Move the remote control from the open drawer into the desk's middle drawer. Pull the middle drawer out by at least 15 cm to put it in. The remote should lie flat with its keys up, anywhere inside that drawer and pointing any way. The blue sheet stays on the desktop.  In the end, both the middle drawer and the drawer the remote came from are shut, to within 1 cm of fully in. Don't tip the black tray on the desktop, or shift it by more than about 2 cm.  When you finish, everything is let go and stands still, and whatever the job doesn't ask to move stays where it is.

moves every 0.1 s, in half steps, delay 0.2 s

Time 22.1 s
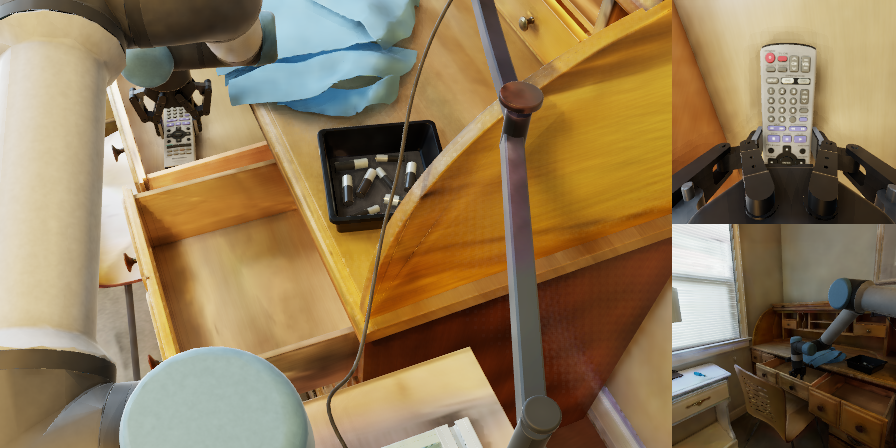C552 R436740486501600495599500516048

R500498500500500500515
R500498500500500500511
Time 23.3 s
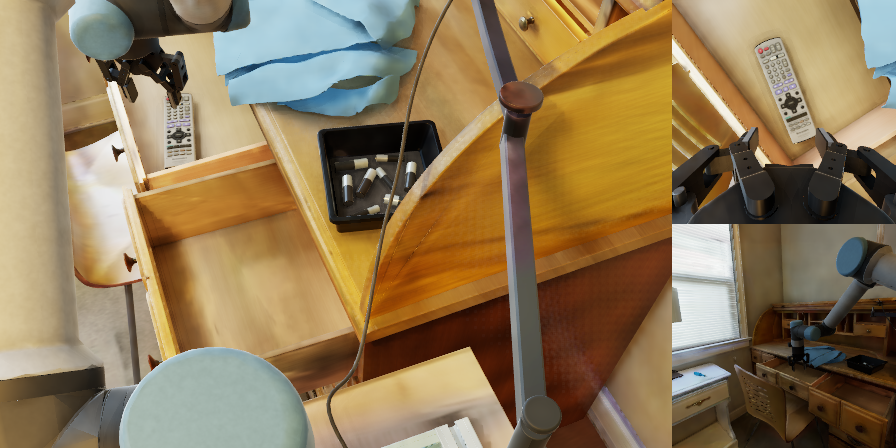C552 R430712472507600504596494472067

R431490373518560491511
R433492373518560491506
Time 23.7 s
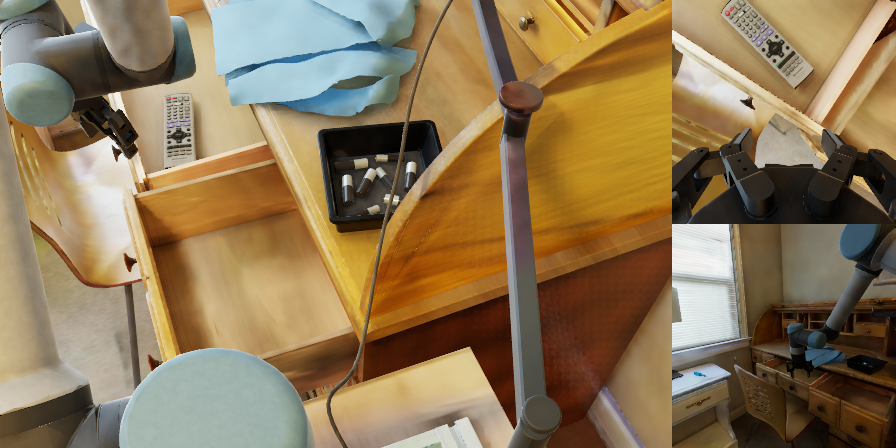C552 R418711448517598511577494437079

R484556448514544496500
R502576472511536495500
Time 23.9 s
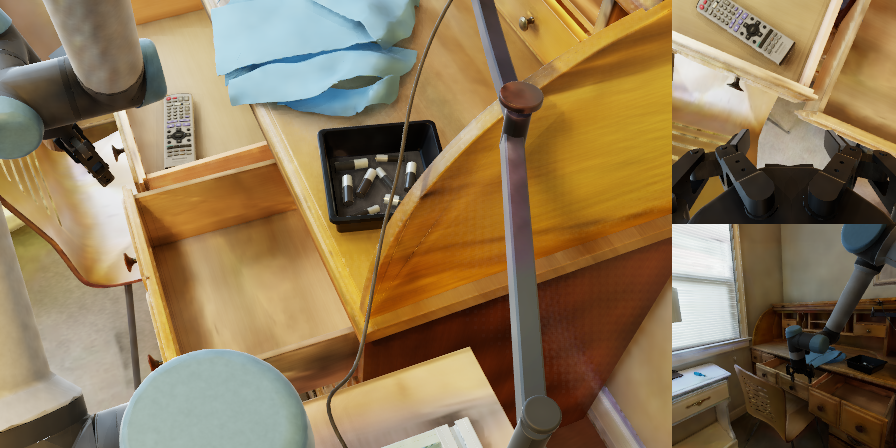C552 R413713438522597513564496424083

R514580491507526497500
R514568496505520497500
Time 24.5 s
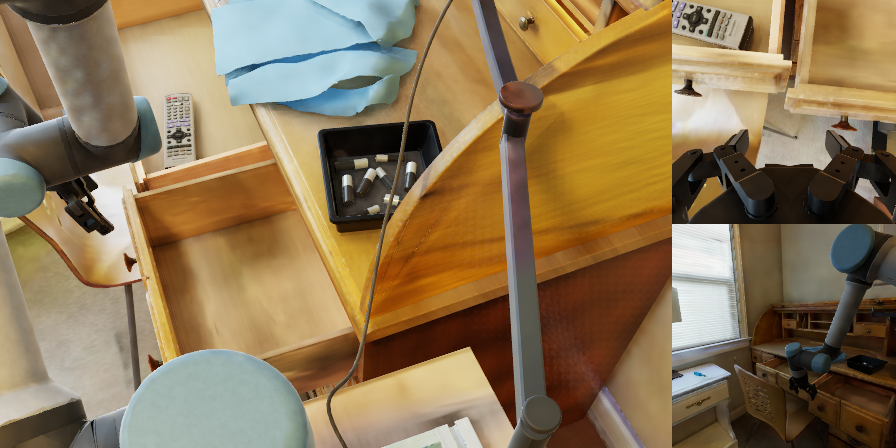C552 R414729433528595513543500410084

hold
R511500504
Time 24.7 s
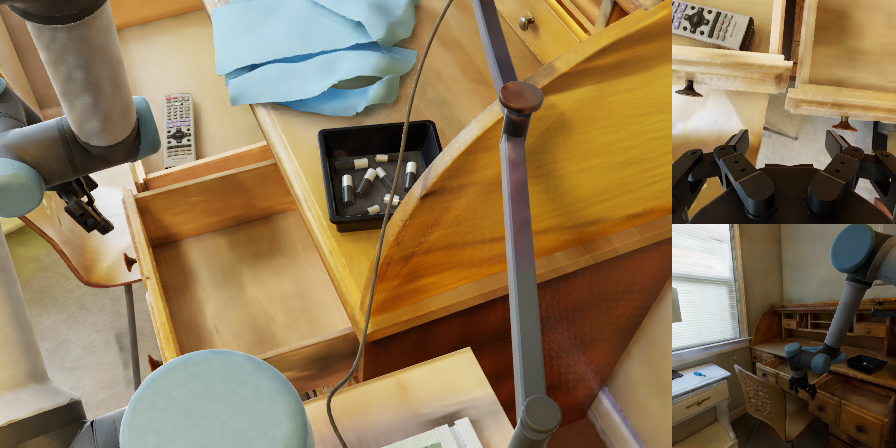C552 R414729433529595513543500410084

R524500509
R535500512
R535498512
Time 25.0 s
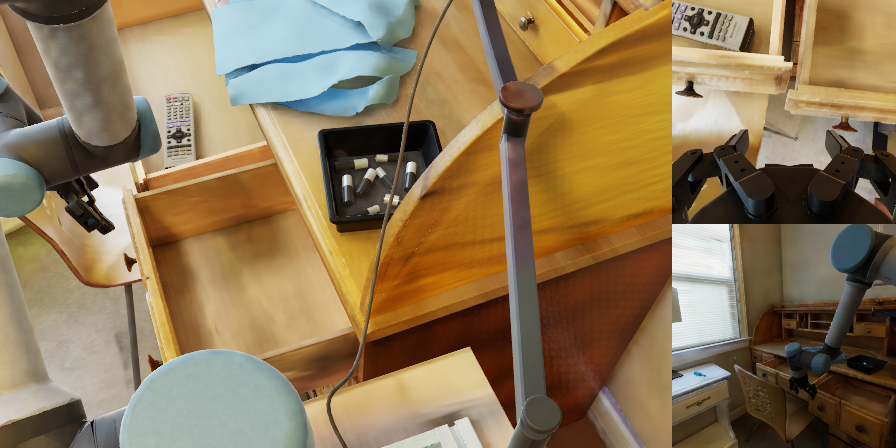C552 R415729434529595514543500410084

R536498514501500497500
R538498515502500495500
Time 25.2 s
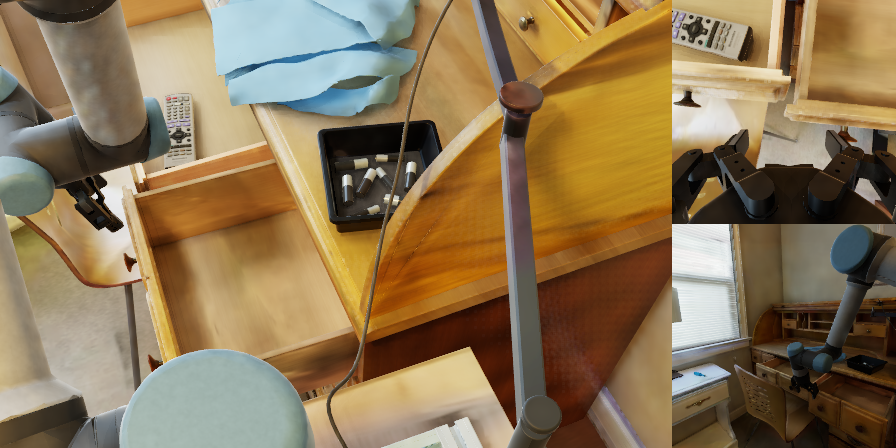C552 R419729435529595514543500410084

R541498516504500494500
R544498517504500494500
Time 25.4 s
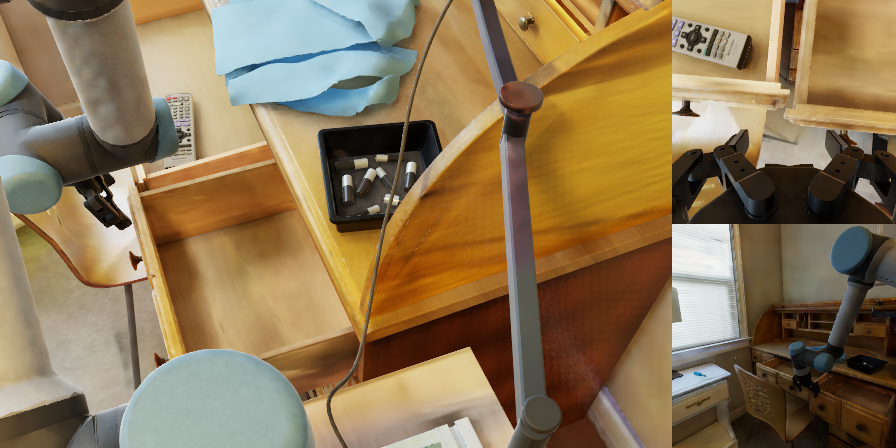C552 R422729436529595514543500410084

R552498520504500494500
R559500521503500492500
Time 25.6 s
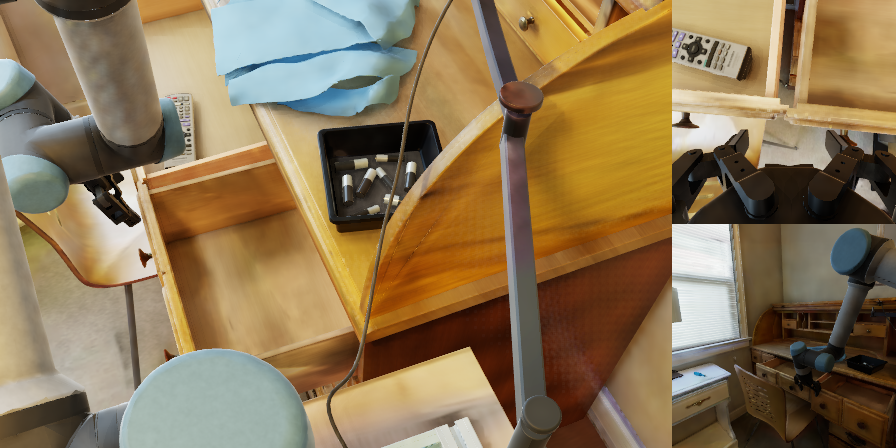C552 R425728437531594515543500410084

R580500528506502488500
R597500536507502486500
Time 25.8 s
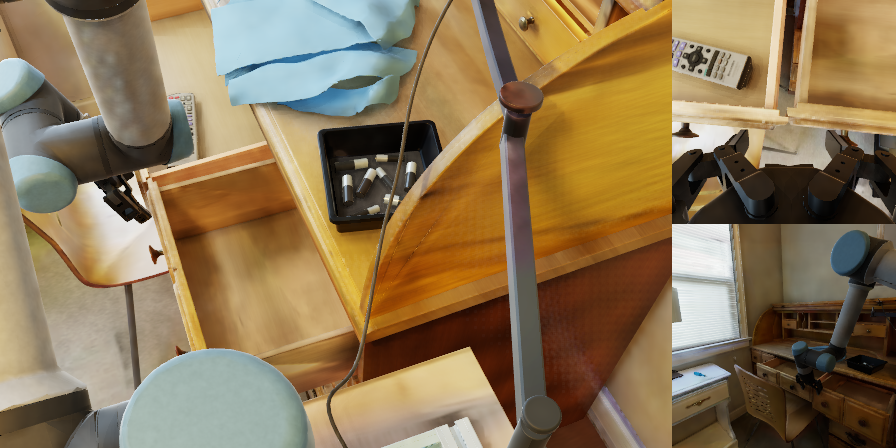C552 R429728439533593516543500410084

R613498542507500483500
R618498543507500483500
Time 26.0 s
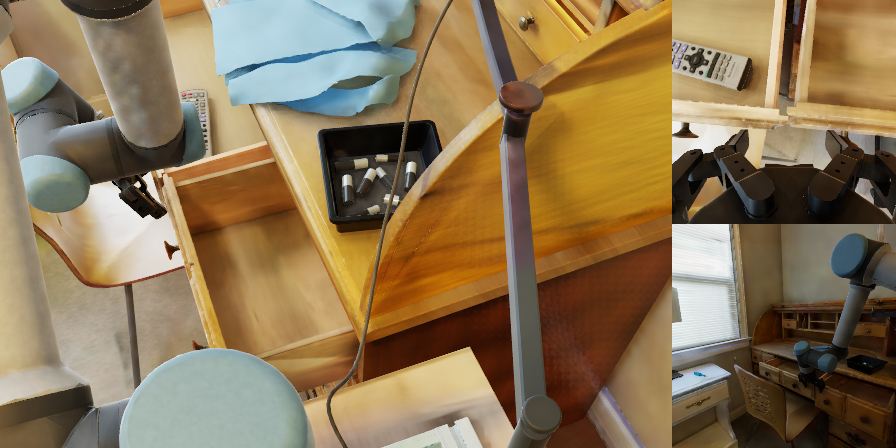C552 R436728442536592517543500410084

R618498543507500483500
R618498543507502483500
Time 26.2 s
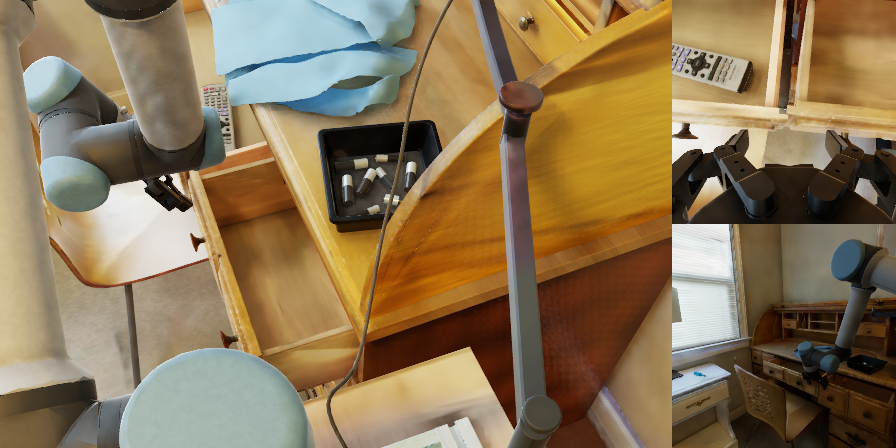C552 R445728445540589520543500410084

R602498538506500484500
R591498532507502486500
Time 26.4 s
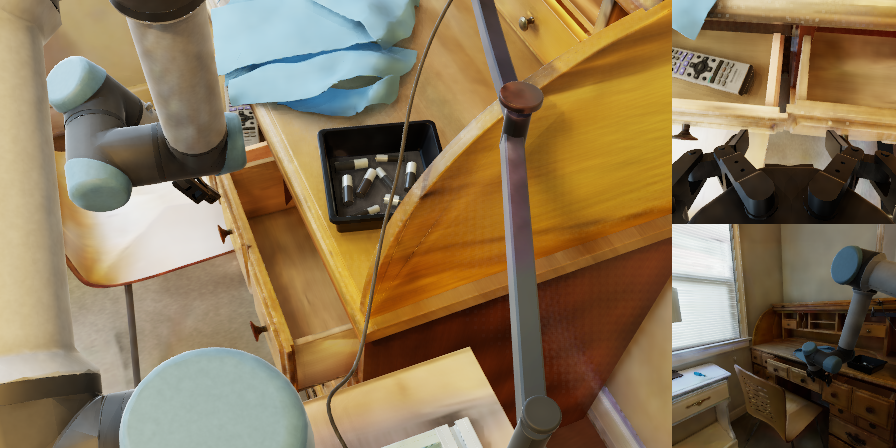C552 R456728449544587522543500410084

R564498523505500491500
R548498517504502494500
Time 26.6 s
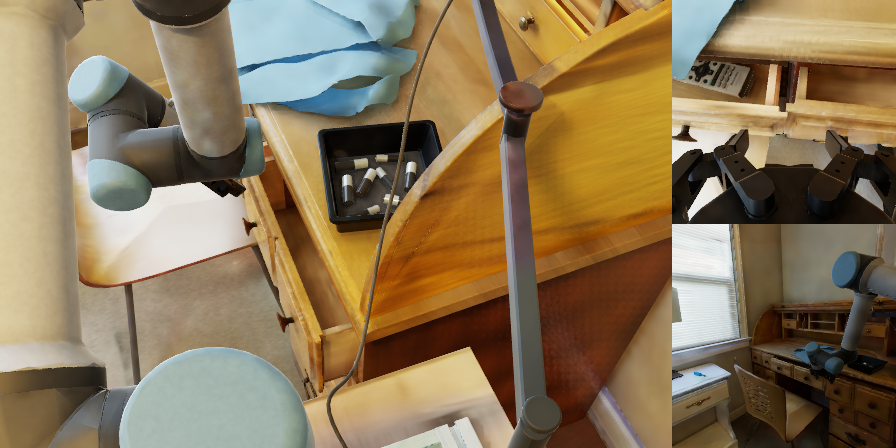C552 R464728453548584523543500410084

R535500512
R532500511
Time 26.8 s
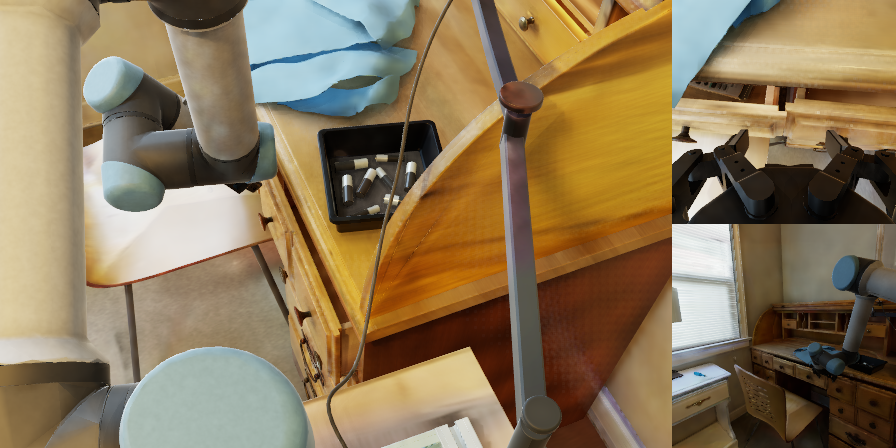C552 R470728455551583525543500410084

R527500509
R524500509
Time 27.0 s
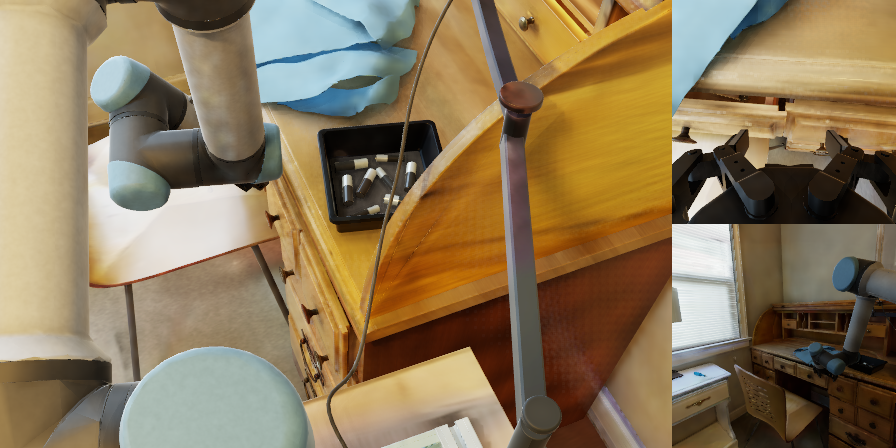C552 R472728456551582525543500410084

R516500506
R511500504
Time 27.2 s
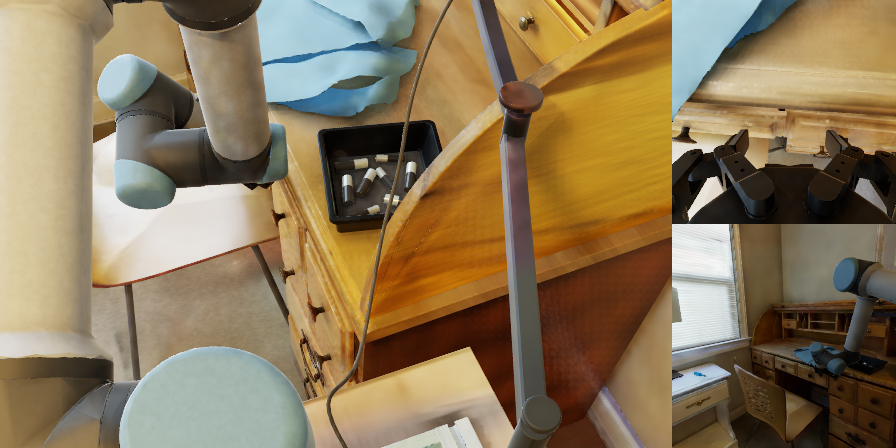C552 R474728456551582525543500410084

R504500500
R504500500
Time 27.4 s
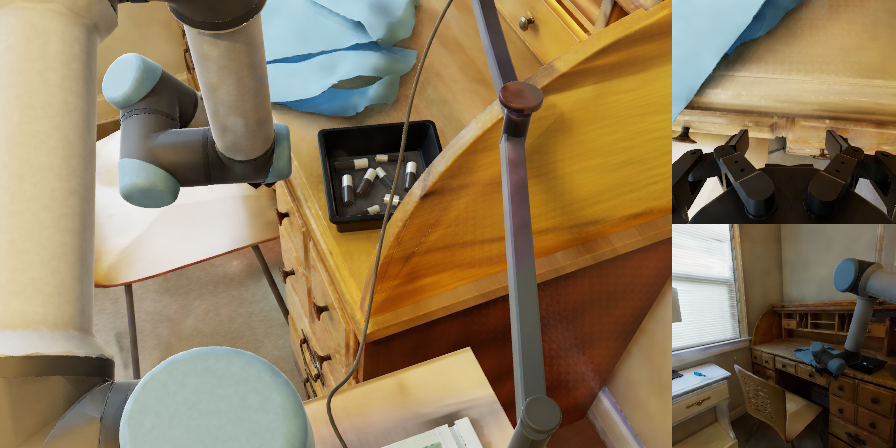C552 R475728457552582525543500410084

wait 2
R483494493
R462490485
R427480473
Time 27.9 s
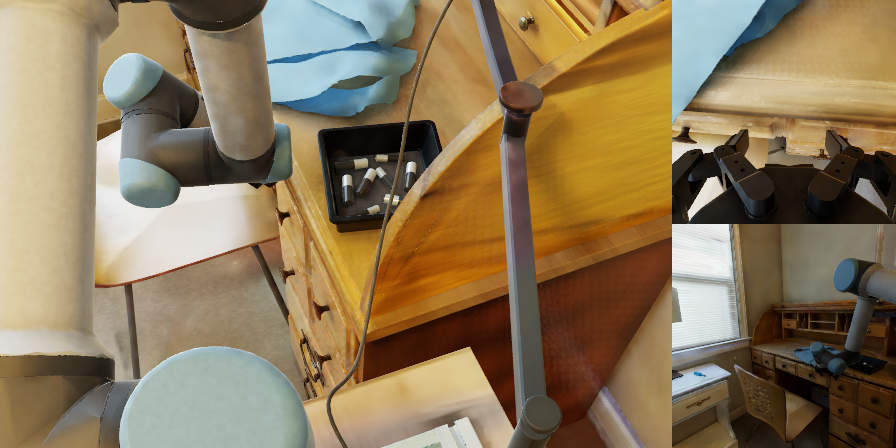C552 R476728457552582525543500410084

R406472465
R394466459
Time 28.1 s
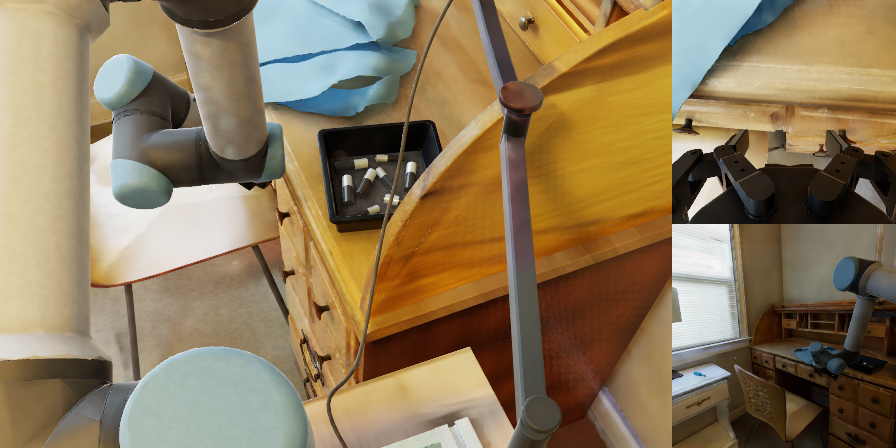C552 R472727455552582524542500409084

R397466460
R417474471
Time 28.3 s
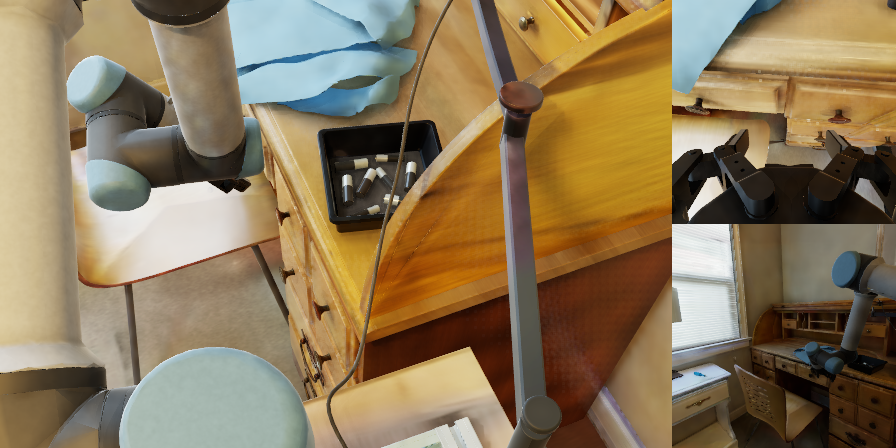C552 R463725452552582524542500409084

R437478479
R468488489
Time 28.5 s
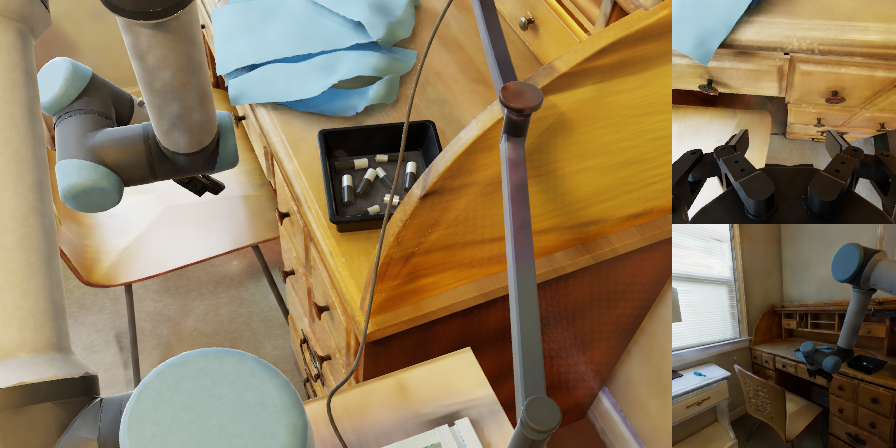C552 R454723448552582524542500409084

R485490496
R497494499
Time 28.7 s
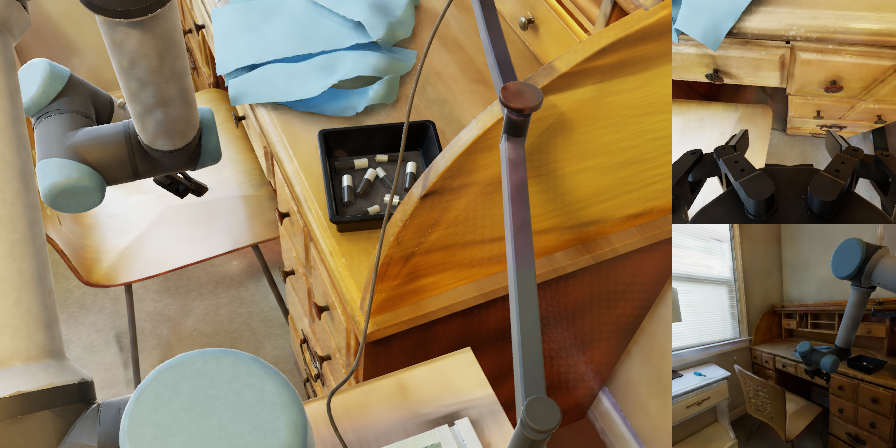C552 R449722446552582524542500409084

R497494499
R498494501
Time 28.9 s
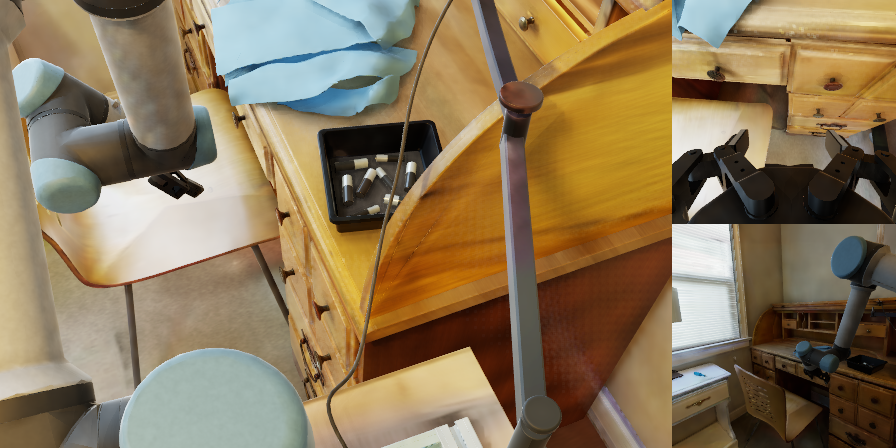C552 R448721446552582524542500409084

R496494502
R498496501
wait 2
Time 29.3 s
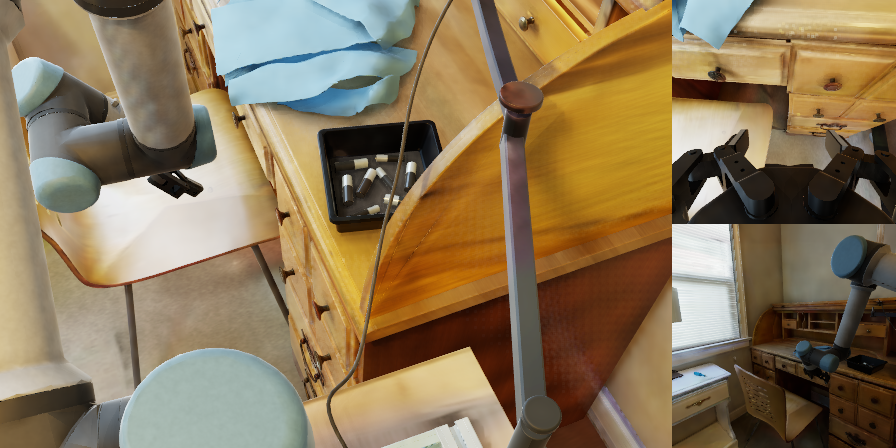C552 R448721446552582524542500409084

hold
hold
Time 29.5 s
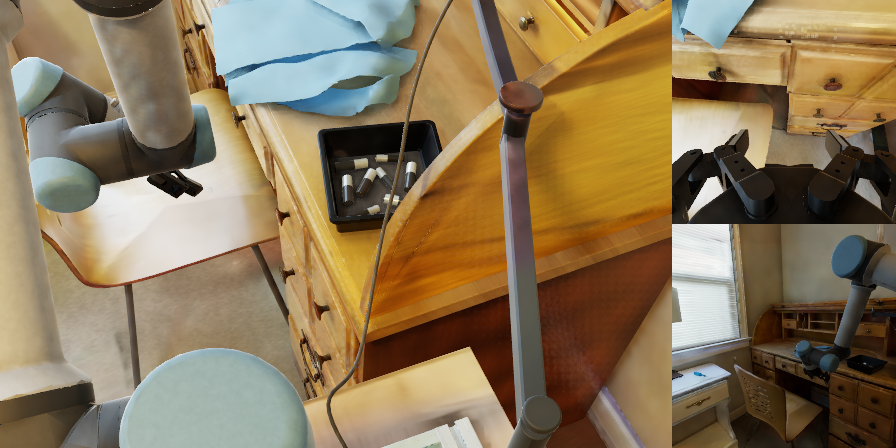C552 R448721446552582525542500409084

hold
hold
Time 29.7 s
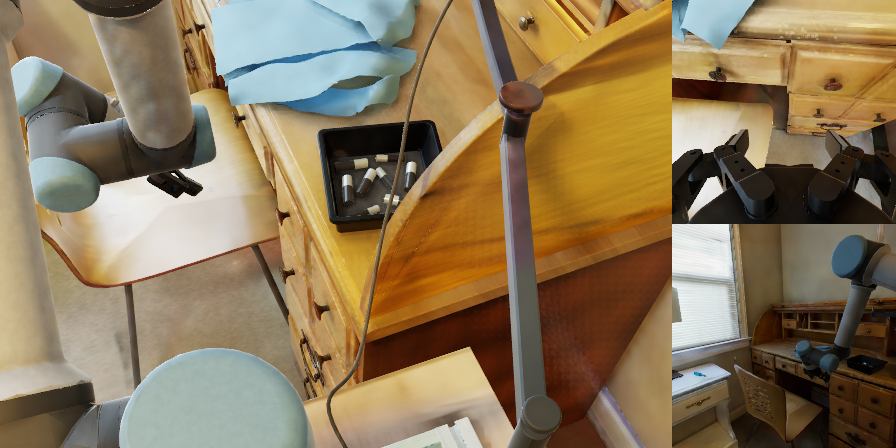C552 R448721446552582525542500409084

hold
hold
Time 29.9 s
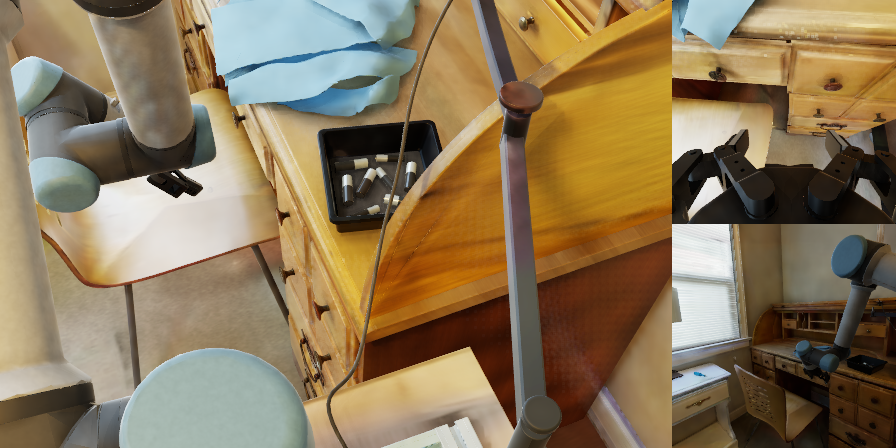C552 R448721446552582525542500409084

hold
hold
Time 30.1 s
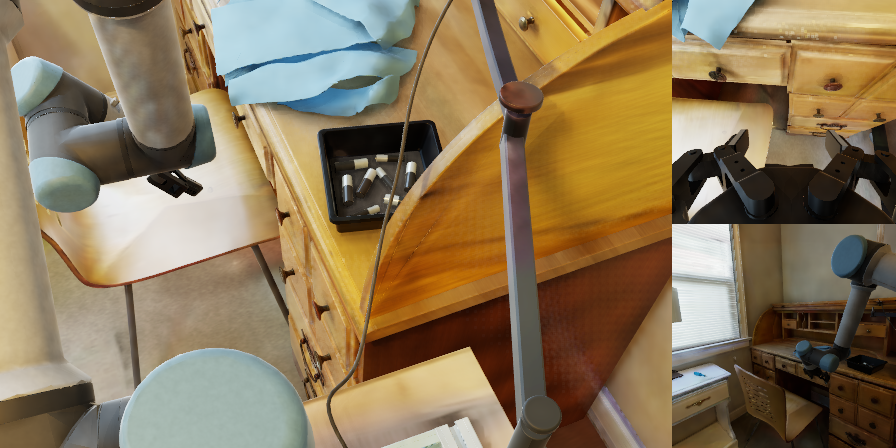C552 R448721446552582525542500409084

hold
hold
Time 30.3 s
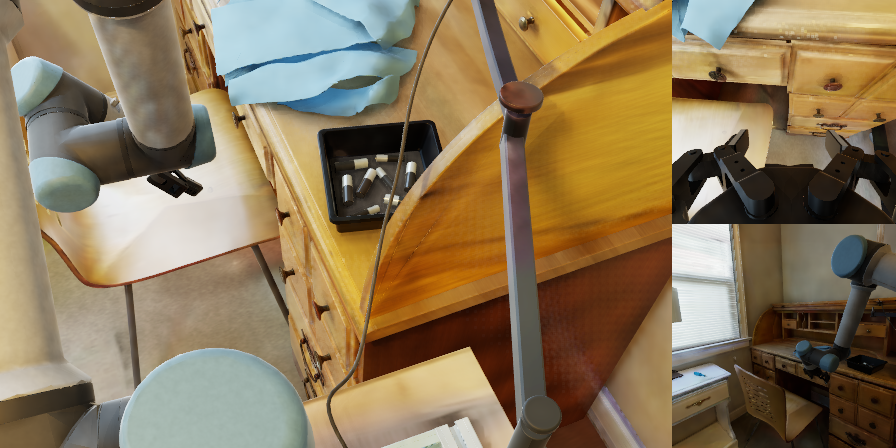C552 R448721446552582525542500409084

hold
hold
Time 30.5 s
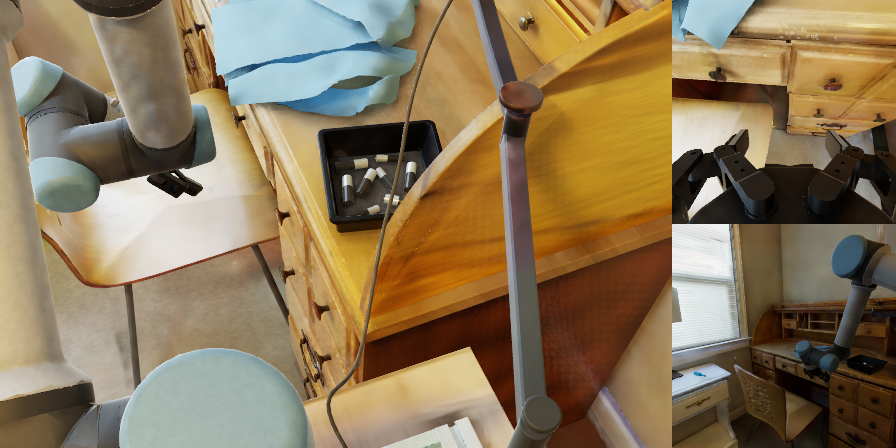C552 R448721446552582525542500409084

done
